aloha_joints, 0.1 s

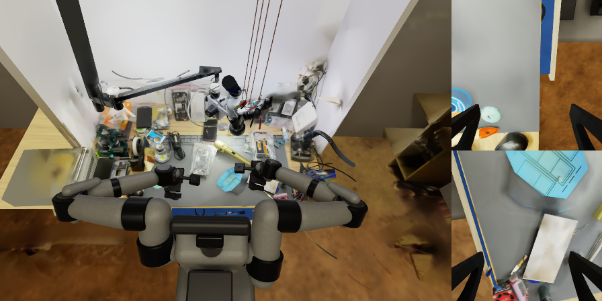R joints -47 71 -63 -134 8 51 -46, 361 -164 126, 10 17 -98, 99 -11 8, 85. L joints -54 73 -74 -142 -6 58 -59, 299 176 133, -2 -2 -100, -100 -1 2, 89. Camera -172 -24 1172, 55 -1 -84, 3 -100 3
[-0.935, 1.269, -1.284, -2.473, -0.101, 1.008, -1.021, 0.99, -0.827, 1.239, -1.101, -2.337, 0.141, 0.893, -0.796, 0.95]

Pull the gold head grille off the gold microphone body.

[-0.935, 1.269, -1.284, -2.473, -0.101, 1.008, -1.021, 0.99, -0.722, 1.189, -0.985, -2.191, 0.309, 0.774, -0.622, 0.87]
